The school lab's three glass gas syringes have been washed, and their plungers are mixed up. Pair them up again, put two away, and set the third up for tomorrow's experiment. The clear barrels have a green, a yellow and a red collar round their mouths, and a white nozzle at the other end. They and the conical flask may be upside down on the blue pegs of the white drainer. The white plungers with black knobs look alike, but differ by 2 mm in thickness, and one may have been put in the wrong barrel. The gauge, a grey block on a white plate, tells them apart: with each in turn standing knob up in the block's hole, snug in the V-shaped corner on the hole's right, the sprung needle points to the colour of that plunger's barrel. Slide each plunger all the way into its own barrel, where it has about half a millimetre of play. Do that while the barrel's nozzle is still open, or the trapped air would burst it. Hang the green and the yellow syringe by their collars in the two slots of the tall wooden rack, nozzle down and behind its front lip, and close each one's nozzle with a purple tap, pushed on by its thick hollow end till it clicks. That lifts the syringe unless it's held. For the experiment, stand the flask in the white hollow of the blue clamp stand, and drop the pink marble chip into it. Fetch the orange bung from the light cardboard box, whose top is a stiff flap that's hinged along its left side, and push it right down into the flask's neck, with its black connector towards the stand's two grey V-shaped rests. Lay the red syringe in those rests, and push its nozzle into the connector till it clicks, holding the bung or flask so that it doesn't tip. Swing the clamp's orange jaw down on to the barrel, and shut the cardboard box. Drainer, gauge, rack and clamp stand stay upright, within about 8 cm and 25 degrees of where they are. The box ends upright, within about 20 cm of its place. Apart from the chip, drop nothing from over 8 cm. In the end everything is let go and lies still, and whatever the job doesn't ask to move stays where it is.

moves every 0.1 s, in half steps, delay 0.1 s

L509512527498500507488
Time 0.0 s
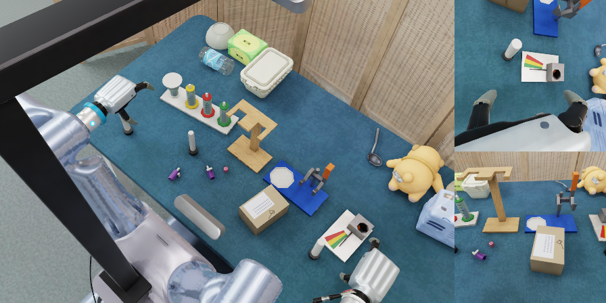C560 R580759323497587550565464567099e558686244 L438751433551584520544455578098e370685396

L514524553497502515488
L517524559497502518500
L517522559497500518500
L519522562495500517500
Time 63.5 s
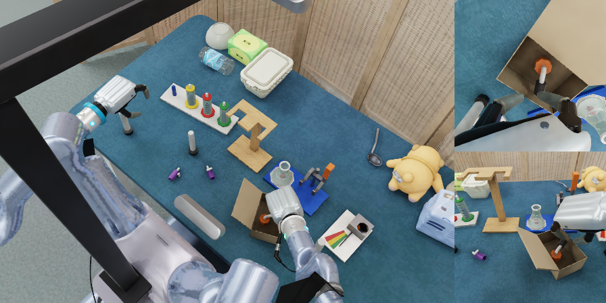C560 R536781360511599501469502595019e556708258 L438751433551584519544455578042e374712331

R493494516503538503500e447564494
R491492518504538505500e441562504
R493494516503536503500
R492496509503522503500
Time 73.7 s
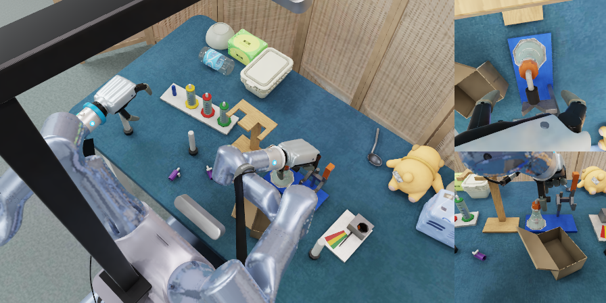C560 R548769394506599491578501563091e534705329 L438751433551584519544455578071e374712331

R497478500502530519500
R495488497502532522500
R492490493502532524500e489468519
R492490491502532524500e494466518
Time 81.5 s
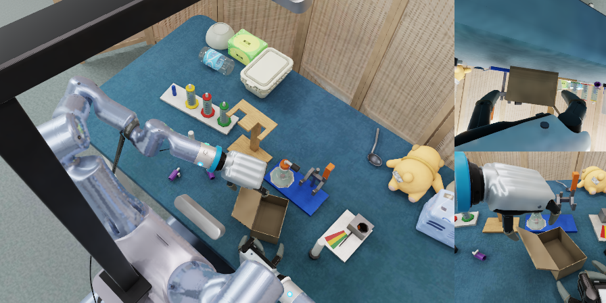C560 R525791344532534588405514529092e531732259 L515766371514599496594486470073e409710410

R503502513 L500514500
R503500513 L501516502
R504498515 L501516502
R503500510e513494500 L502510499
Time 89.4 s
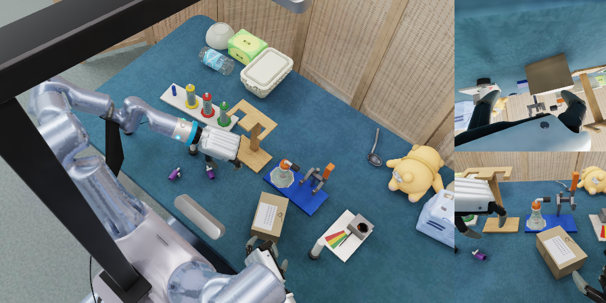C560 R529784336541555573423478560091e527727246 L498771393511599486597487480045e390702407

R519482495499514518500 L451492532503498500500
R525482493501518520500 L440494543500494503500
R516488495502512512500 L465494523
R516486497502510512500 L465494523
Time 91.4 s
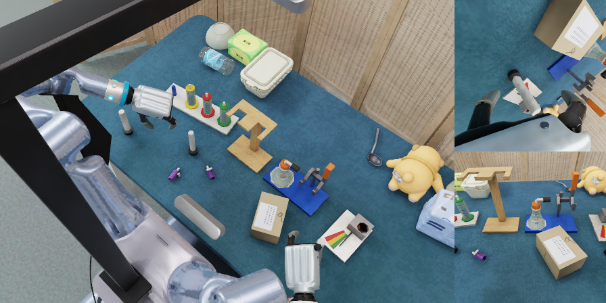C560 R549773331532578554477451584091e511724237 L450764423506599490600493493045e367687392

R526484494502514519500 L450488530503494500500
R533482494502516519500 L439488539503492503500
R522486495502512509500e478504502 L465492520
R522486495502512509500e474504503 L466492522503494500500
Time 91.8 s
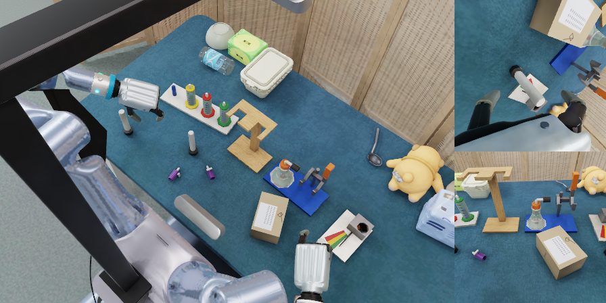C560 R554770330528581552490449585091e509723235 L440762429505599491600495497045e366685391

R526484497503514516500 L451490529504492502500
R533482494502516519500 L438490537503490503500
R522488495502510512500 L466492522
R522488495500512510500e481502502 L466496522504494502500
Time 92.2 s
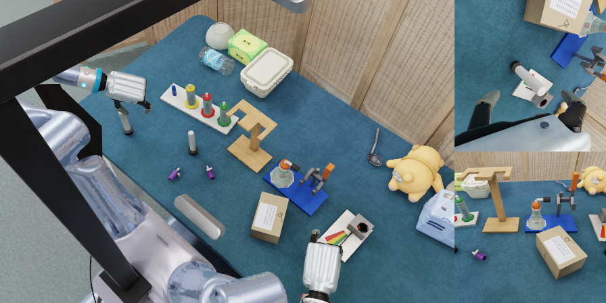C560 R558768329524583550503448585091e505722235 L431761435504600493600496502045e365683390

R526484494503514516500e477502503 L451496529505490503500
R535482492504518517500 L438496537505486503500
R539480491503520523500 L451514529505486503500
R544478490504524527500 L465534520507484505500
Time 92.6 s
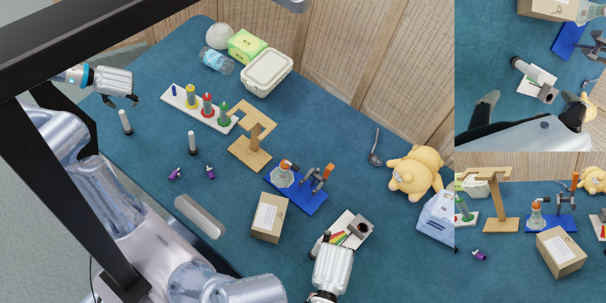C560 R564766328518586549519449584091e502722235 L420761441501600498600499509045e364683389

R547478485501524527500 L485526507504490502500
R544480485501524527500 L497510500
R528486490503514516500e484504505
R521488491503512513500e483506508
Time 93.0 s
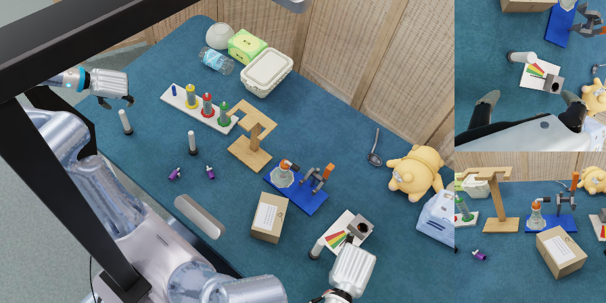C560 R572762326508587548542453578091e502720232 L417764443500600500599500514045e363685387

R527486491501514514500
R527486491503514516500
R516490495502510509500
R512490496502508509500
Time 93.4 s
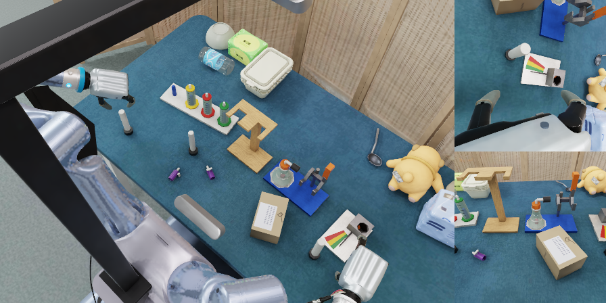C560 R576761325503587548553458573091e501720232 L417765443500600500599500514045e363685387

R512490496503508510500
R512492496502506509500e500500500
R510490497503506510500
R513490494501508507500
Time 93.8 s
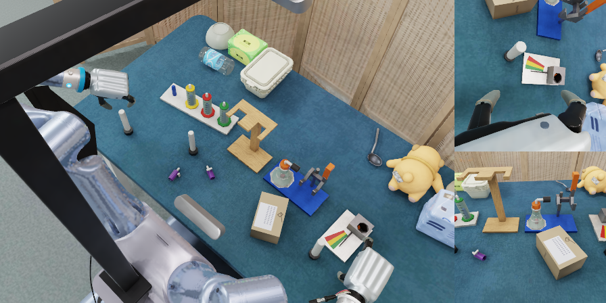C560 R578760324498587550560461570091e501719232 L417764443500600500599500514045e363685386

R512490496501508507500
R507494499501504504500
R501496502
R498496501
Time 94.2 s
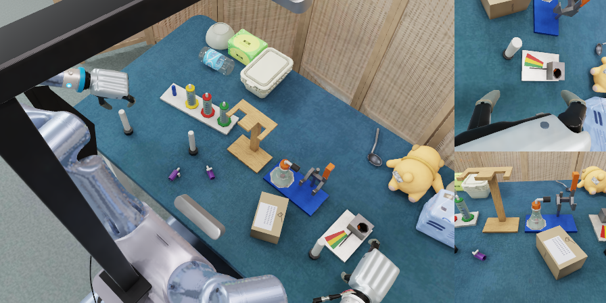C560 R580759323497587549565464567091e502718231 L417764443500600500599500515045e364685387

R498496501
R498496501
R498496501
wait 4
L498516501
L498530501
L499530496
L502524496
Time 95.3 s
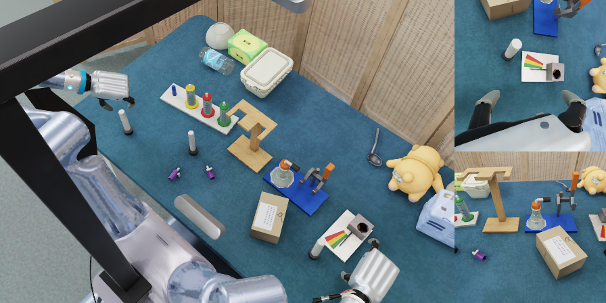C560 R580759323497587550565464567092e502718231 L417768443500600501599500515045e364688387

L500522497
L500520497
L499518496
L500514497
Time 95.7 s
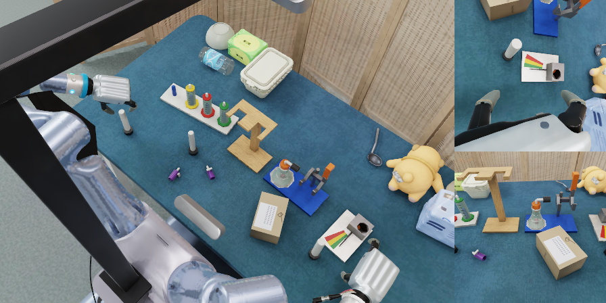C560 R580759323497587550565464567092e502718231 L417772443500600501599499515045e365691388

L499514496
L500514497
L499516496
L500510497
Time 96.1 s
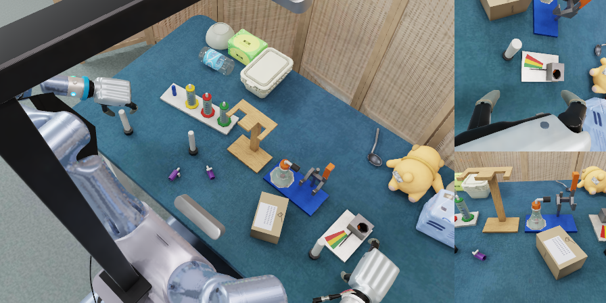C560 R580759323497587550565464567092e502718231 L417774443500600501599499515045e366693388

L500504497
hold
hold
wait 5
R491520520493502508460 L497500500500500500460
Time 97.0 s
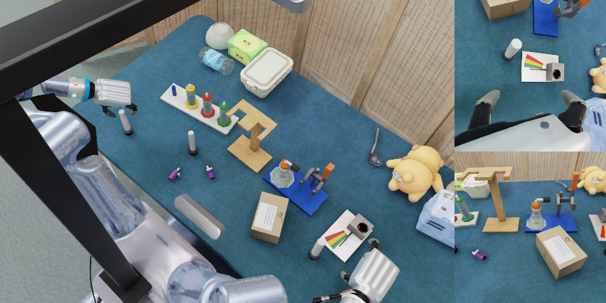C560 R580759323497587550565464567092e503718231 L417775443500600500599500515045e366693388

R483542539485504517460 L497500500500500500460
R482538538487502516483 L500500500500500500487
R485546523489504509500 L500500500500500500487
R484562515489506506500 L500500500500500500487
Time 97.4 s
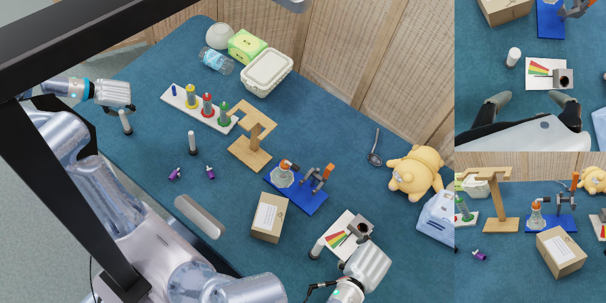C560 R578765329491589544569474568055e507719232 L417775443500600500599500515019e366693388

R480572516489506509500
R486544511494502505500
R479540509487508503500
R466552509477516500500
